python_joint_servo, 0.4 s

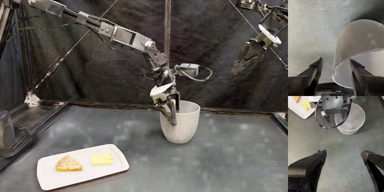R joints -19 -40 41 0 49 1, 99 -196 261, 21 60 -77, 94 -35 -1, 62. L joints 19 24 0 -15 45 34, 129 -42 93, -7 -40 -91, 98 -18 0, 45. Camera -573 -47 392, 94 13 -31, 14 -99 0
right.servo_j([-0.331, -0.696, 0.710, -0.007, 0.849, 0.018])
right.gripper.move(0.062)
left.servo_j([0.327, 0.420, -0.006, -0.253, 0.787, 0.601])
left.gripper.move(0.045)

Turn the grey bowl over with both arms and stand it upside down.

right.gripper.move(0.063)
left.servo_j([0.327, 0.424, -0.007, -0.254, 0.787, 0.603])
left.gripper.move(0.040)
